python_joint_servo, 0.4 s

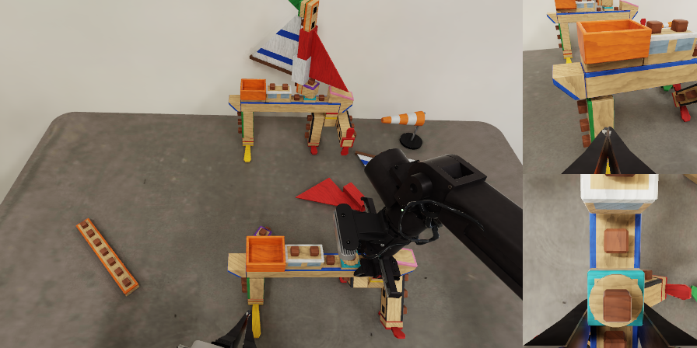R joints 21 92 84 -74 -13 -71, 280 -160 155, 0 25 -97, 100 3 0, 31. L joints -85 82 28 24 -69 -29, 186 27 144, 95 -23 -21, -24 -97 0, 0. Camera 6 11 716, 65 0 -76, 2 -100 1
right.servo_j([0.369, 1.609, 1.459, -1.289, -0.220, -1.231])
right.gripper.move(0.031)
left.servo_j([-1.491, 1.429, 0.493, 0.412, -1.200, -0.498])
left.gripper.move(0.000)

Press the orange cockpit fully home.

right.gripper.move(0.000)
left.servo_j([-1.437, 1.313, 0.900, -0.530, -0.940, -0.858])
